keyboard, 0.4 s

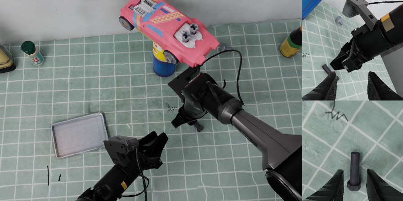R 117 894 258, 5 100 3, 78 -6 62, 23. L 16 801 172, 64 27 72, 61 -74 -27, 31. Camera 953, 0 95 32, 100 0 0

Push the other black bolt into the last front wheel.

R> d2 f30 w2 e3 x1 L> x1
